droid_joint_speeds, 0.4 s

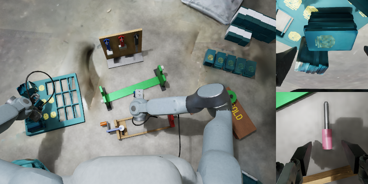R joints -9 73 -87 82 131 6 54, 349 -28 31, 21 -1 -98, -4 -100 1, 50. L joints -17 -17 110 -86 30 9 28, 356 581 130, 25 31 -92, -79 62 -1, 100. Camera 126 -12 1329, 23 -1 -97, -3 -100 0

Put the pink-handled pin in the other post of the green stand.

[-0.06, 0.02, 0.04, -0.09, -0.03, -0.03, -0.03, 0.51, 0.11, -0.09, 0.00, 0.08, -0.05, 0.07, -0.09, 0.00]
